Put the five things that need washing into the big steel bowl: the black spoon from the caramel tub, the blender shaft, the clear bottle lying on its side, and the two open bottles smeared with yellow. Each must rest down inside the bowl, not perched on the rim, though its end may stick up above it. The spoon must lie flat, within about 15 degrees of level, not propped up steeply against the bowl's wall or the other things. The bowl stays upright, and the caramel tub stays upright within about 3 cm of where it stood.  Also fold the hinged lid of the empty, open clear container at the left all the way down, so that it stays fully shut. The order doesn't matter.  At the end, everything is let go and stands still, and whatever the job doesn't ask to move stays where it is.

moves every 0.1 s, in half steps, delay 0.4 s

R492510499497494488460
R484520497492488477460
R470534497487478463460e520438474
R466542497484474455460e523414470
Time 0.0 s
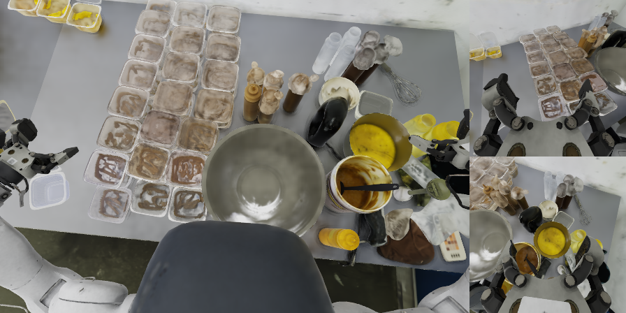C575 R618637305478556580596498528121e623653196 L396639304547530583587499451121e388678204

R465552493480472452460
R465554491478470452465
R465554487478470452481
R468556483476470452492
R471562472472470454500
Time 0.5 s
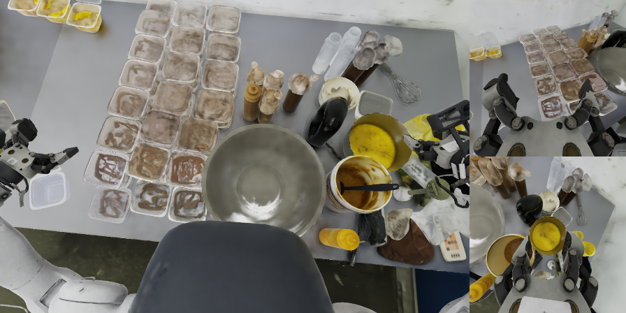C575 R612644305482567572587477543057e626642193 L396639304547530583587499451121e388678204

R477564466470470455500
R474566454466472457500
R473566446462474459500
R480564432459472466500
R487560423455472470500
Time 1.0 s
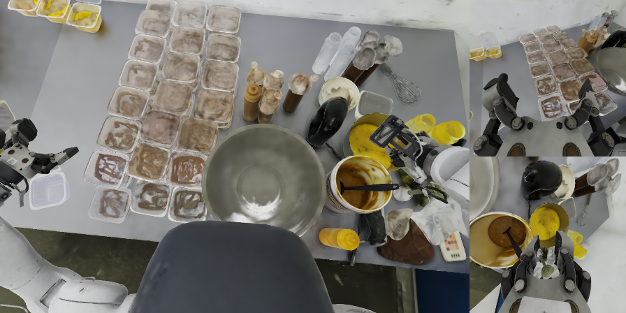C575 R604657301495584553559459570030e626615192 L396639304547530583587499451121e388678204

R503542425454472484500
R516528430451472496500
R526520451460480502500
R525524468468484503500
R516518482484492501500
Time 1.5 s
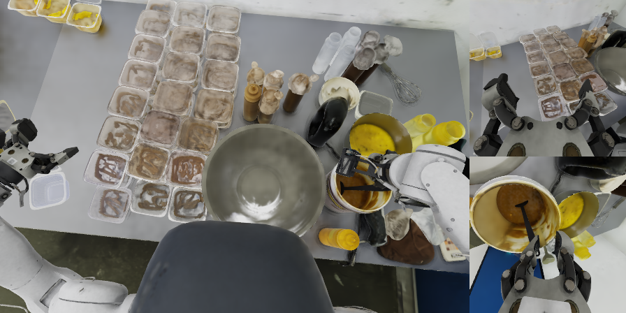C575 R599672285512597523527475593030e621599199 L396639304547530583587499451121e388678204

R507508493494496503500e490484505
Re492484501
Re492484501
Re492484501
R502522500502500500500
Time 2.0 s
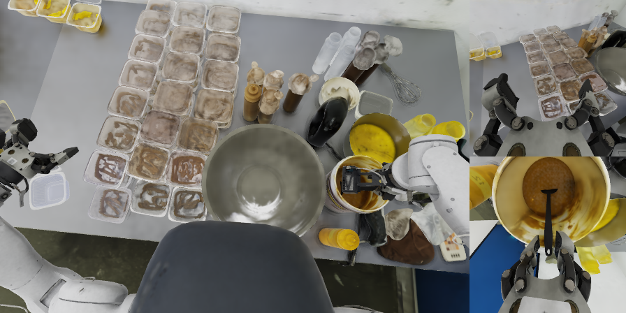C575 R603677276510599499514500599030e618595203 L396639304547530583587499451121e388678204

R504542500504498500500
R502566496
R502576496502500502500
R500568496
R495552494
R498526498
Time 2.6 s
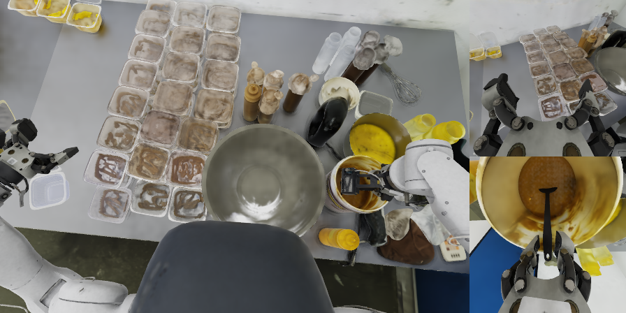C575 R604682276511599501513498599030e620598203 L396639304547530583587499451121e388678204

R498510498e498494502
Re496490500
hold
hold
hold
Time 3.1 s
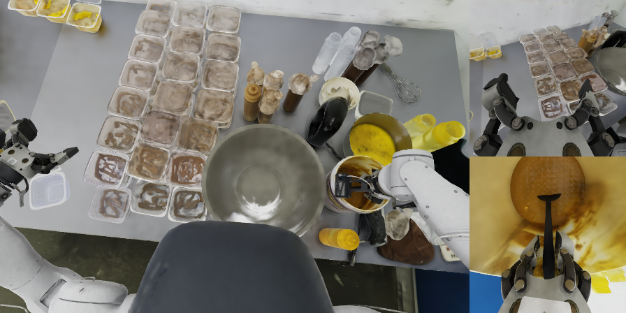C575 R604694275510599501513498599030e623606204 L396639304547530583587499451121e388678204

R500500502500500500470
R500500502500500500470
R500500500500500500481
R500500500500500500481
R500500500500500500481
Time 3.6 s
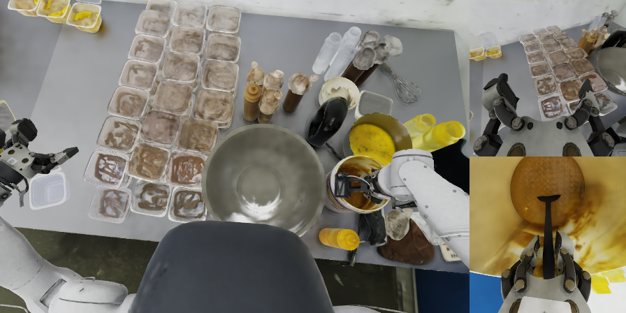C575 R604694275510599501513498599025e623605205 L396639304547530583587499451121e388678204

R500480500
R502462500500498498490
R504438504500494496490
R504424504500494496490
R511394513498488496490
R516374517496484496490e240232554
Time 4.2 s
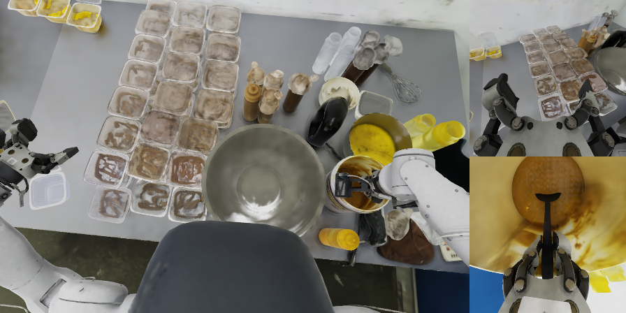C575 R604692275510599501513498599019e622603205 L396639304547530583587499451121e388678204

R533340511491476491490e190246558
R541298512489468491490e189296548
R535286507489464493490e224346533
R526280500488462497490e274388515
R517312488488470497490e320420506
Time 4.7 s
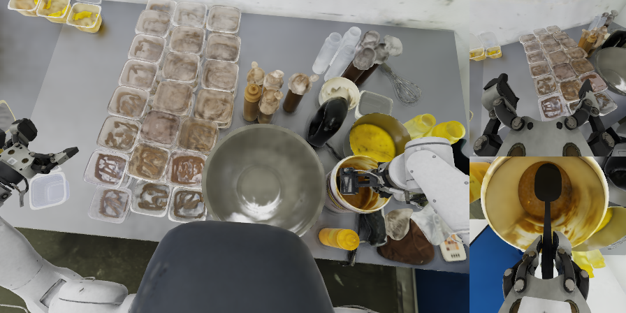C575 R602679278508600502506498600019e610584206 L396639304547530583587499451121e388678204

R510350481488480495490e364446502
R506392479489490495490e406466501
R507438487493496495490e448484499
R506480497
hold
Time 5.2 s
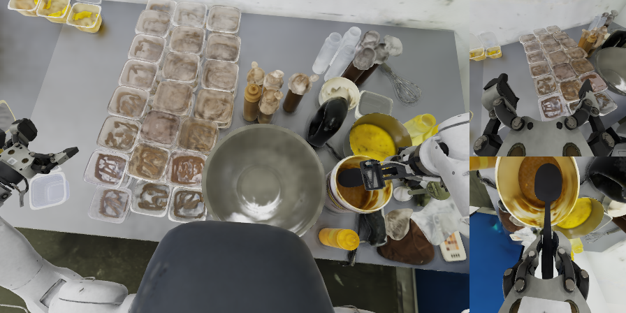C575 R606658282508600503488498599019e583564211 L396639304547530583587499451121e388678204

hold
hold
R502496500504496504490
R502490498507490507490
R494480497512480519490e506498477
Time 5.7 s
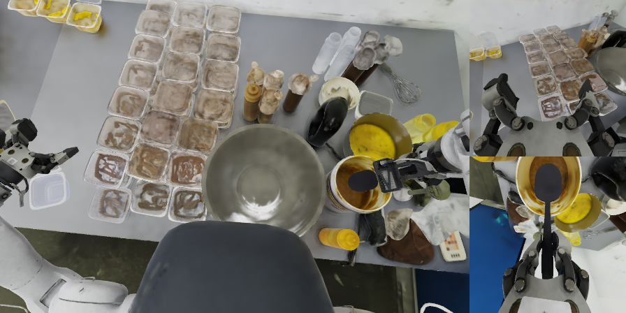C575 R607647280510600499485502599019e573560210 L396639304547530583587499451121e388678204

R484472495515472529490e510498475
R455484496507474535490
R418502505502474542490
R394536508493480537490
R386560508489486529490
R382578505482490526490e493512559
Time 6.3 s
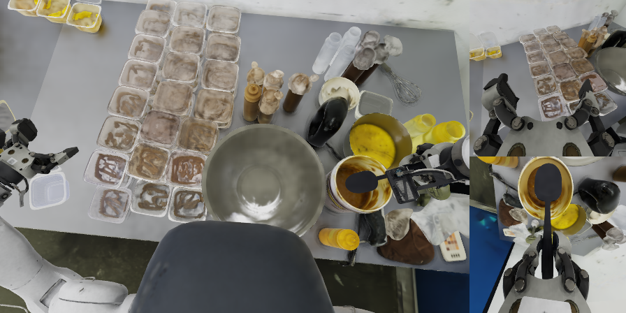C575 R603644280494600507469491595019e575560207 L396639304547530583587499451121e388678204

R386582502482492524490e488516569
R394586502480492520490
R394588500480492520490
R396592501480492520490
R396594499478492518490
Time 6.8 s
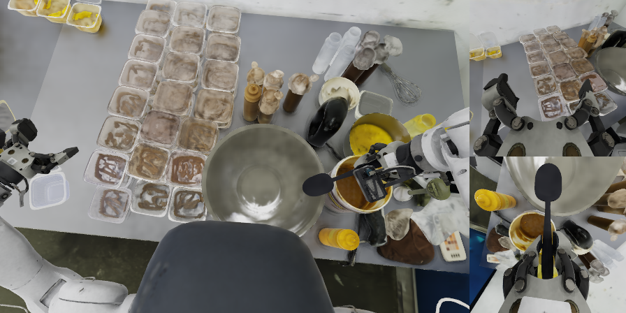C575 R577654282465594498460487591019e579563214 L396639304547530583587499451121e388678204

R400596503480494518490
R402600503480494518490
R408604500480494518490
R412606500481494516490
R430612500485494511490
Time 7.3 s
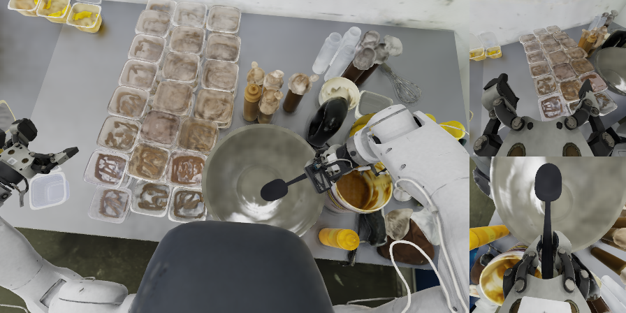C575 R552676284450585481457494590019e577573234 L396639304547530583587499451121e388678204

R446616499489496509490
R472594497493498507490
R489568495
R498544500
R498534500
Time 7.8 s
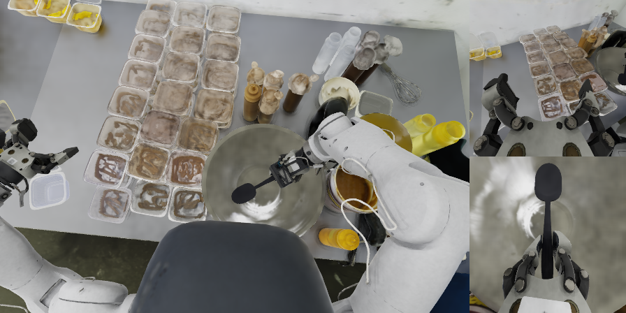C575 R532701285441574468453501588019e573592254 L396639304547530583587499451121e388678204

R498518500
R498506500e510506499
Re510502497
hold
hold
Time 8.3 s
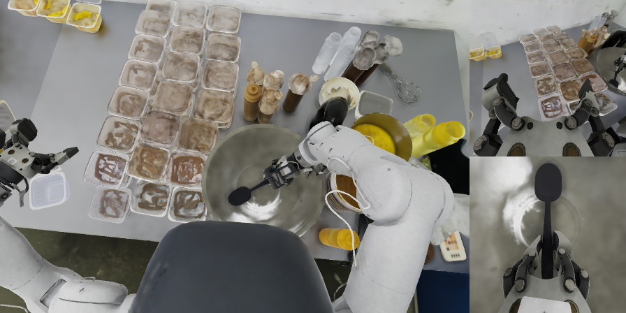C575 R529715285440572466452502588019e572605261 L396639304547530583587499451121e388678204

hold
R498500500500500500540
R498498500500500500540
R500498500500500500533
R500498500500500500513
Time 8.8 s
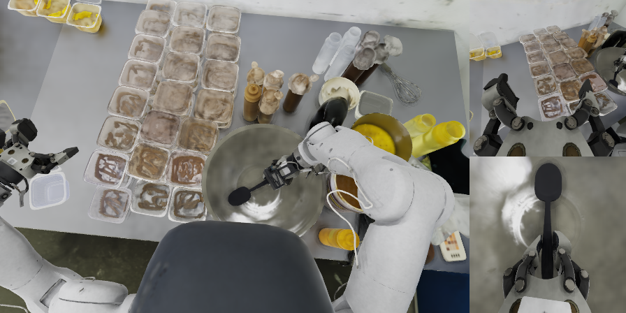C575 R529716285440572466452502588019e573606261 L396639304547530583587499451121e388678204

R506480503500502500500
R513464507502504500500
R529432507504512500500
R539408507504520502500
R555388505506534503500
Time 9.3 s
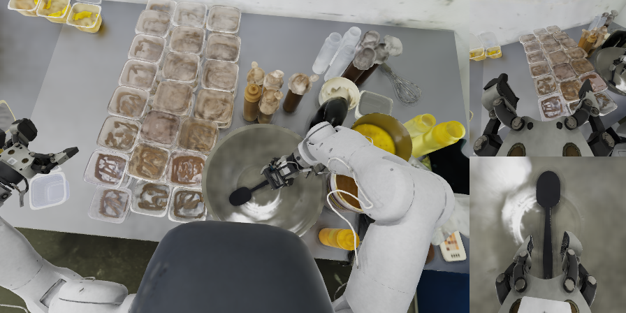C575 R529715285440572466453502588057e574604260 L396639304547530583587499451121e388678204

R562382500508542503500
R573388489511550505500
R577394485511554507500e570422363
R584410476509556509500e568442359
R580418475511554513500
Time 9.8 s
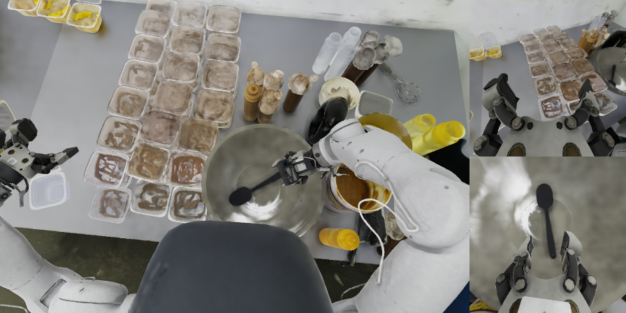C575 R538695286434572480469498595057e581589248 L396639304547530583587499451121e388678204

R584436470509554511500
R586444470509556511500
R589456468509556509500
R589464466509556509500e500486390
R591472466507556509500e495492400
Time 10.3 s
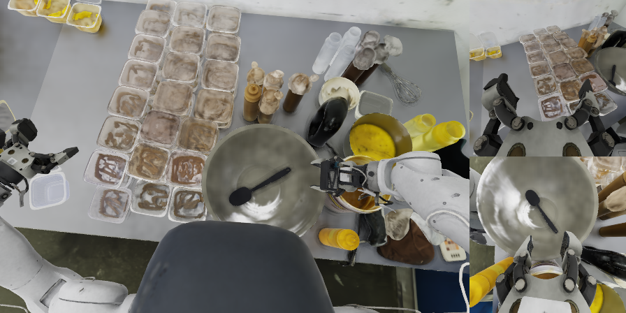C575 R557673282428567518516491598057e594573218 L396639304547530583587499451121e388678204

R589476468507554511500
R591484466507554511500
R593490465507556511500
R591498466507556509500
R591504468507556509500e490502457
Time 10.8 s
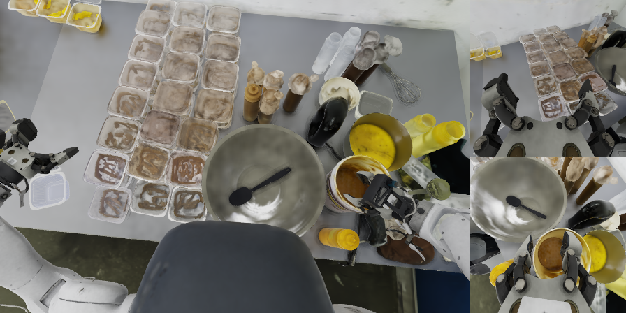C575 R580664274441559555561489578057e594568192 L396639304547530583587499451121e388678204

R589512468505556510500e501508462
R590518470505556510500
R586532472507554509500
R586544472507554509500
R584564472507554509500
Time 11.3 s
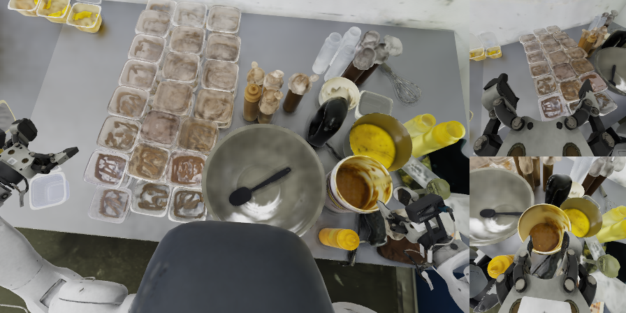C575 R603663267470551581592492539057e591567181 L396639304547530583587499451121e388678204

R584576474505554508500
R580592479505552508500
R581600485504550504500e585594490
R562590498504538504500e574592491
R543570512505526506500
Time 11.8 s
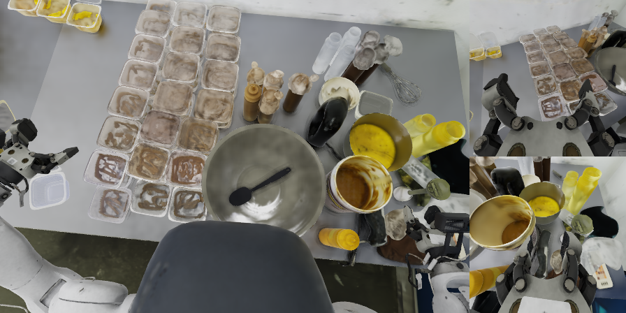C575 R627673260510544589599497490057e599574178 L396639304547530583587499451121e388678204

R521536510502512502500
R505512506
hold
hold
hold
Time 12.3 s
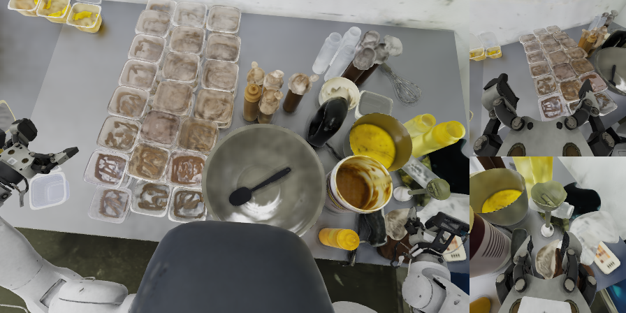C575 R644693258539543582590500457057e615591178 L396639304547530583587499451121e388678204

hold
R507504513
R513512527
R518522543
R523528552
R523528556
R523526554
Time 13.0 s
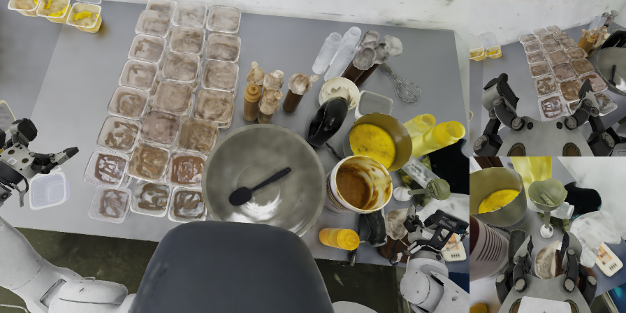C575 R645694260539542582590499457057e616593178 L396639304547530583587499451121e388678204

R518522543
R513516533
R506510518
R503504506
hold
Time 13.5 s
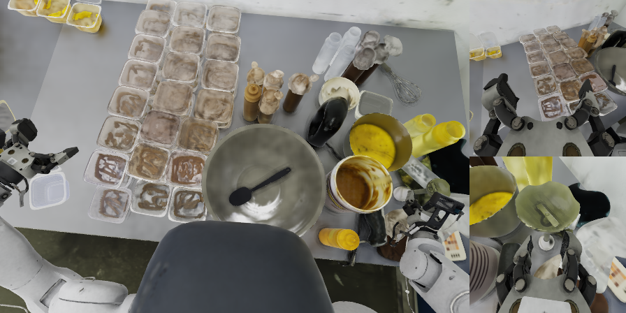C575 R651700272540542582590499457057e622604181 L396639304547530583587499451121e388678204

hold
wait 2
R498502500500500502460
R498500500500500502460
R500500498500500500460
R500500498500500500473
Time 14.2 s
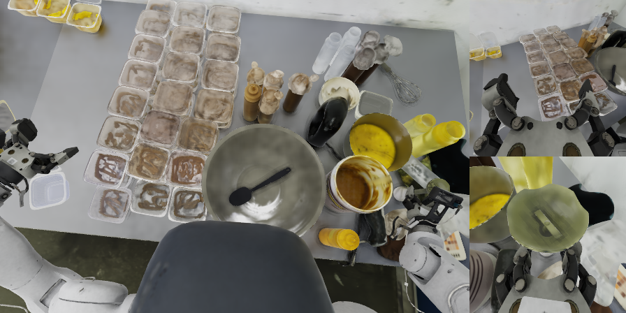C575 R652702276540542582590499457057e623608182 L396639304547530583587499451121e388678204

R500500500500500500486
R500500500500500500487
R500500500500500500487
R500482496
R499462492496500500490
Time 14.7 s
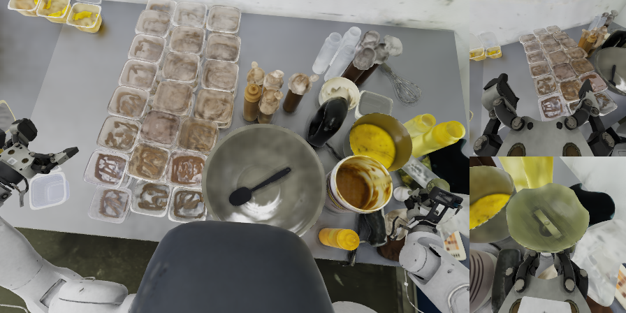C575 R652702276539542582590500457014e623607182 L396639304547530583587499451121e388678204

R497426488492500499490
R497400486492500497490
R493384485488498495490
R488382483483498493490
R489396489485500493490
R489418491489500493490
R492456497496498496490
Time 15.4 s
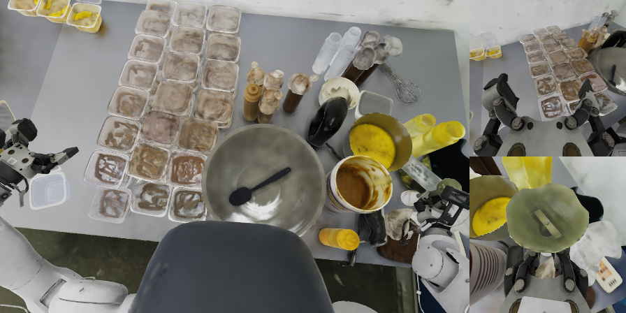C575 R651689272539549578590497457014e616594178 L396639304547530583587499451121e388678204

R496480502
R498496502
R500496504
R500496504
R498496504
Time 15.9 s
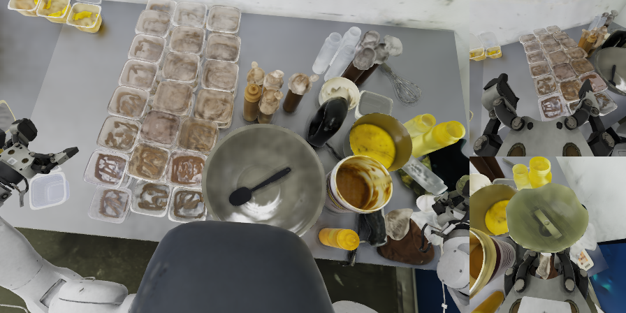C575 R649671269540556573590490458014e602579172 L396639304547530583587499451121e388678204

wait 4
R488490501492498499490
R474480500486496499490
R444458503474492498490
R422444503462488497490
R402428509455482494490
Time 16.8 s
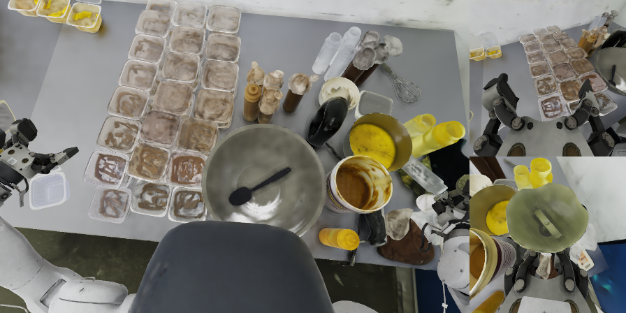C575 R648671269540556572590490458014e601578172 L396639304547530583587499451121e388678204

R396426507451482494490
R387436512451480496490
R385444517453480496490e449470533
R381464519457480496490e468478545
R375478521460482498490
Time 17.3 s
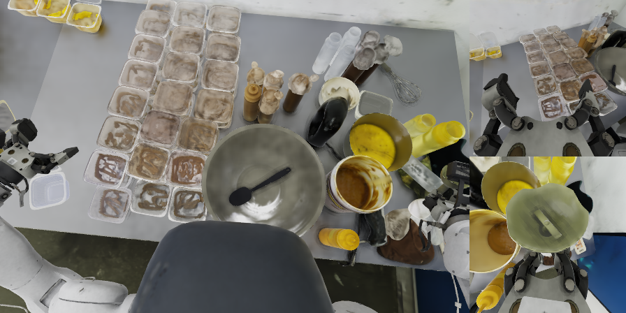C575 R630660269534577555593480471014e587567174 L396639304547530583587499451121e388678204

R373500520460482502490
R375510519464482501490
R379528515466482501490
R381540515466482503490e485500598
R383554513468482503490e490508605
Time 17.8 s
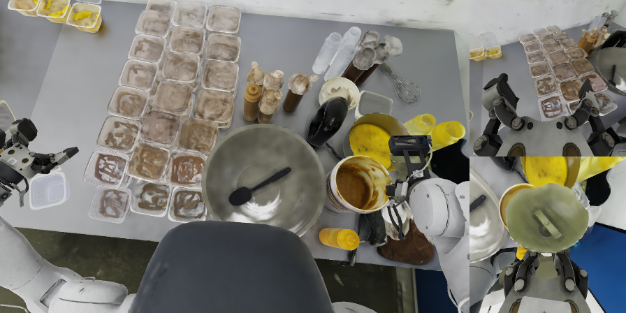C575 R599651272527593525596474495014e574560185 L396639304547530583587499451121e388678204

R383564513470482505490
R390574508472484505490
R396580507474484504490
R402586505474484504490
R402590505476486504490
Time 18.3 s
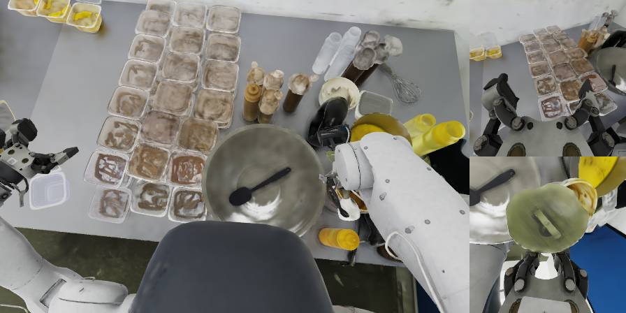C575 R569659275522598502596478517014e568559207 L396639304547530583587499451121e388678204

R406596503478486506490e465562606
R408598502478486506490e465572602
R412600502478486506490
R414602500480486504490
R431608496484490503490
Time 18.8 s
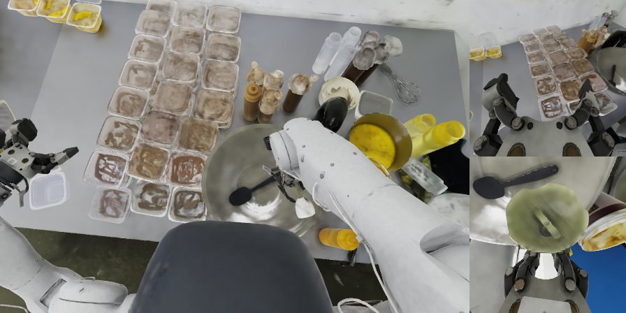C575 R545677277518597486594487531014e559566231 L396639304547530583587499451121e388678204

R447612497486492503490e482600570
R476590496492496501490e503582552
R489566493
R500544496
R504534500
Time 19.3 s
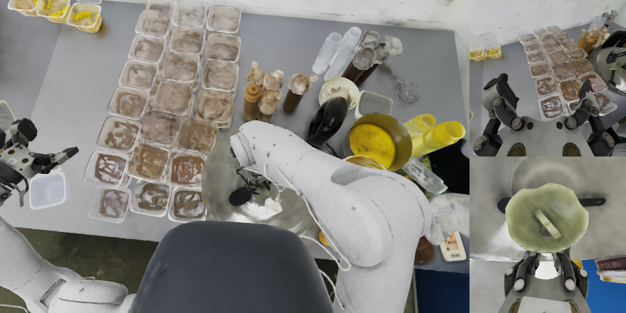C575 R523703279516595473590497544014e548586253 L396639304547530583587499451121e388678204

R504520498e513522511
R504508500e515512507
R500502496
hold
hold
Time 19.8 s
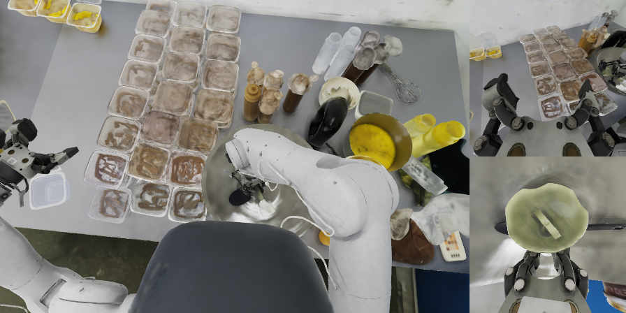C575 R521716278516594471589499545014e548598260 L396639304547530583587499451121e388678204

R502500498498500500540
R502500498498500500540
R500498502500500500540
R500498502500500500540
R504480504502500500540e522492498
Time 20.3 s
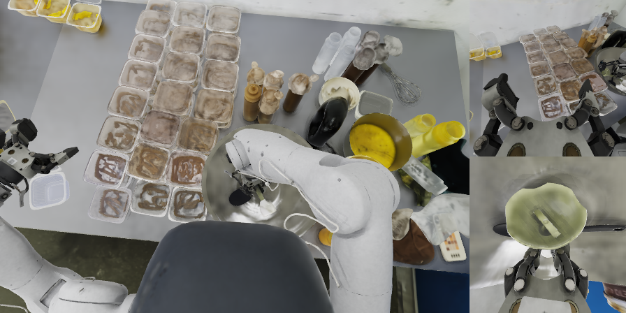C575 R521717278516594470590499544017e549600261 L396639304547530583587499451121e388678204

R507462507504500500531e528480493
R521430512508502503515
R540408516514502503505
R566394524524502504500
R580394523529502505500
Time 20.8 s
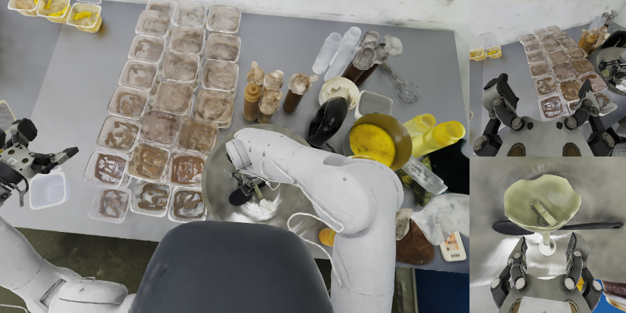C575 R521716278517594471589498545081e551599261 L396639304547530583587499451121e388678204

R596398519531504507500
R602404521533506507500
R610414518533506507500
R612420516535506509500
R618432513535506511500e613492375
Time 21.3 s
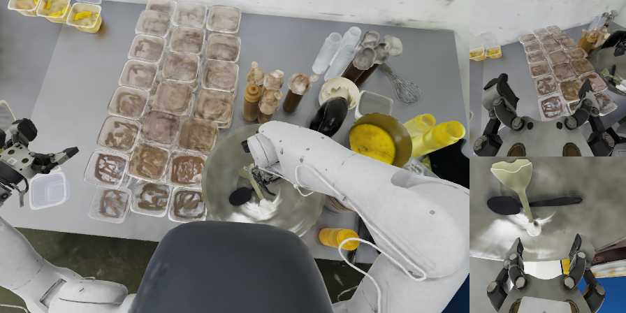C575 R535693283513598487590494543096e567581246 L396639304547530583587499451121e388678204

R622440511537508513500e615514371
R623454507536508517500
R625464507536508517500
R629476506538508517500
R629484504538508519500
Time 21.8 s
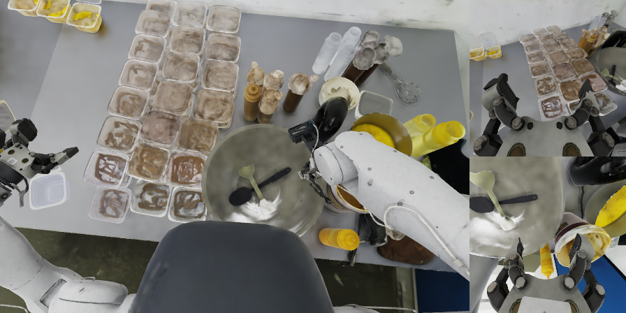C575 R563673288507598517592487537096e591571218 L396639304547530583587499451121e388678204

R629494502538508519500e558588386
R633500504538510519500e539580404
R631506506538510521500
R637510504538510519500
R639518501537510515500
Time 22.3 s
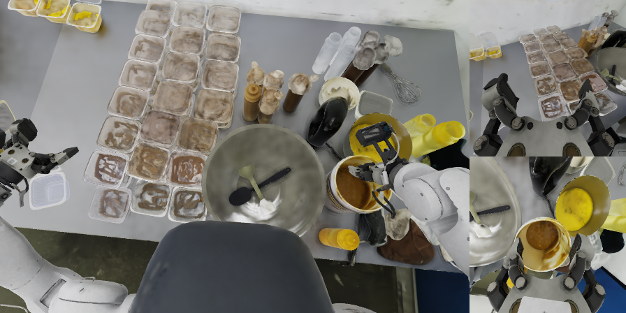C575 R596667291497588548595488529096e611584189 L396639304547530583587499451121e388678204

R641526501537510515500
R637536500537508515500
R635544500537508513500
R631554504535508513500
R627562508535508513500
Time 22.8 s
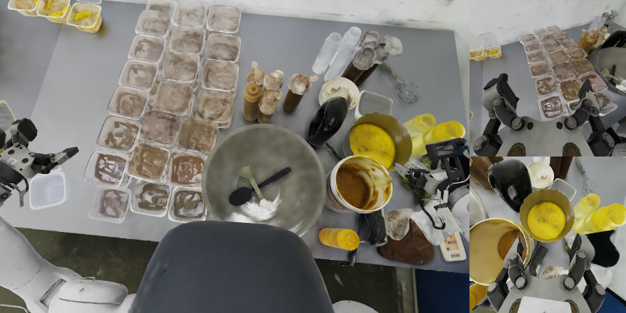C575 R628668293488564576598493521096e617598175 L396639304547530583587499451121e388678204

R598558517529506511500
R569554526521506508500
R532530521511502505500
R509514507
hold
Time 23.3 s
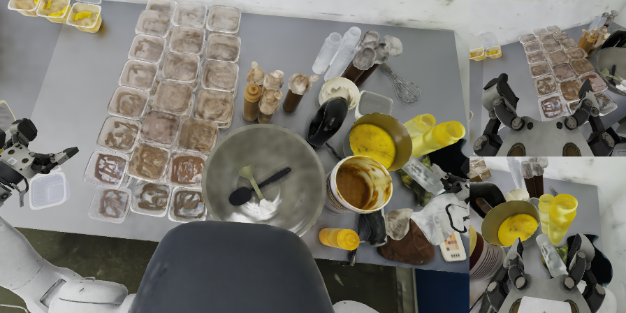C575 R660678295487534593599498514096e625616181 L396639304547530583587499451121e388678204

hold
hold
R498504518
R497508534
R491514555502502500500
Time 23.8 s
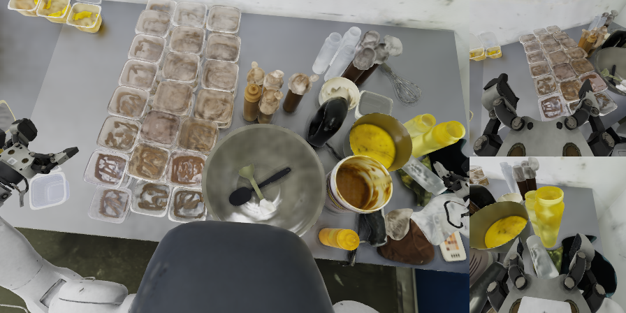C575 R666683298488527596599500513096e627628187 L396639304547530583587499451121e388678204

R492516567
R486518572
R490516571
R491512557
R492508545
R496504524
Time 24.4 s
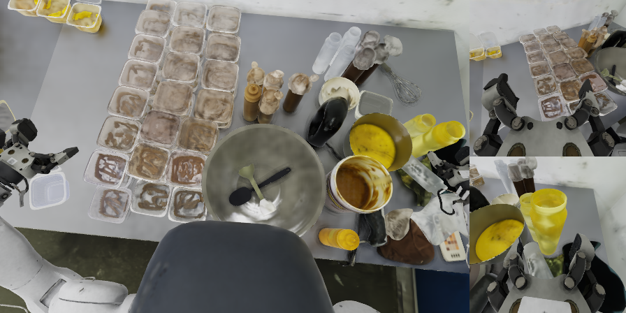C575 R665686308489528595599499512096e627635192 L396639304547530583587499451121e388678204

R497500510
hold
hold
hold
R500500500500500500460
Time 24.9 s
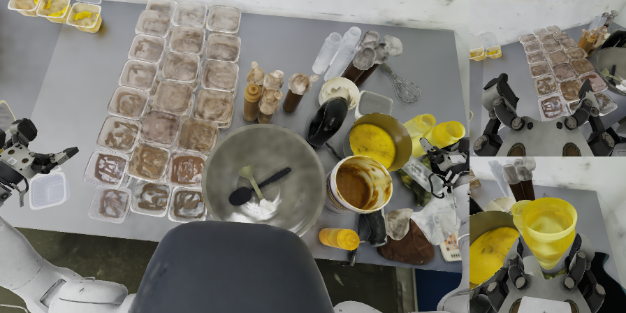C575 R664689319489527596599500512096e626643200 L396639304547530583587499451121e388678204

R500500500500500500460
R500500500500500500460
R500500500500500500460
R500500500500500500460
R500500500500500500460
R504478502
